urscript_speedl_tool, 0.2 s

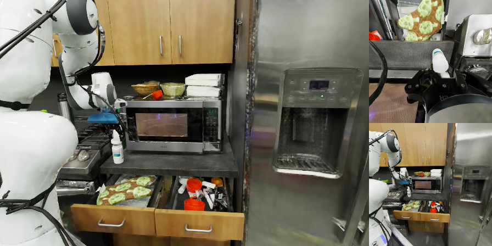R -362 364 997, 2 98 20, -100 0 10, 51. Camera 498, -1 27 96, 100 2 0

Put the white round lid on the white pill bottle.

speedl(in_tool([0.006, -0.001, 0.025, 0.00, 0.00, 0.00]), a=5)
rq_move(225)
